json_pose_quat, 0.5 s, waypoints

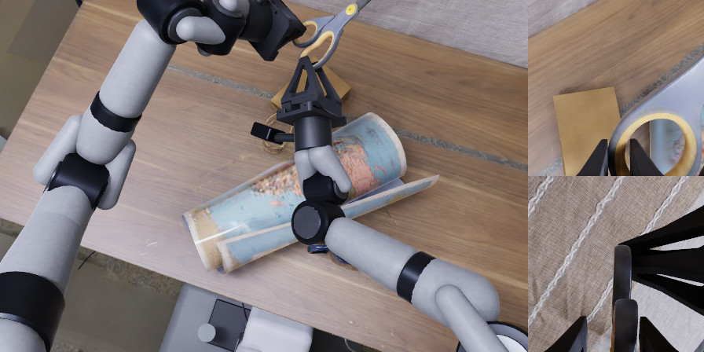R 537 -36 348, 94 31 11, -29 59 76, 26. L 591 1 358, 51 -55 -66, -63 -76 15, 11. Camera 169 -71 966, 28 8 -96, 29 -96 0
{"right": {"position": [0.537, -0.036, 0.348], "rotation": [0.618, 0.179, 0.642, 0.417], "gripper": 0.026}, "left": {"position": [0.591, 0.001, 0.358], "rotation": [0.201, 0.866, -0.279, 0.362], "gripper": 0.011}}

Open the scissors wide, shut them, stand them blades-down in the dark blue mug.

{"right": {"position": [0.547, -0.034, 0.354], "rotation": [0.623, 0.176, 0.637, 0.419], "gripper": 0.000}, "left": {"position": [0.590, -0.001, 0.356], "rotation": [0.201, 0.867, -0.281, 0.360], "gripper": 0.000}}
